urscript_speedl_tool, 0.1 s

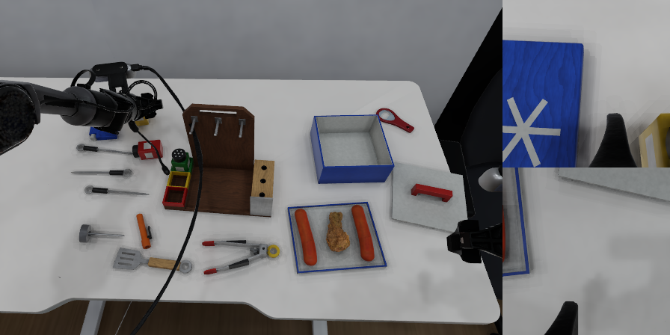R 347 478 188, 1 94 33, 100 0 -4, 87. L -275 584 567, -14 70 70, 98 1 19, 53. Camera 634, 0 83 56, 100 0 0

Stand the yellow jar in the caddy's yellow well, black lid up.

speedl(in_tool([0.000, 0.000, 0.000, 0.00, 0.00, 0.00]), a=5) # right
rq_move(31) # right
speedl(in_tool([0.000, 0.000, 0.000, 0.00, 0.00, 0.00]), a=5) # left
rq_move(118) # left
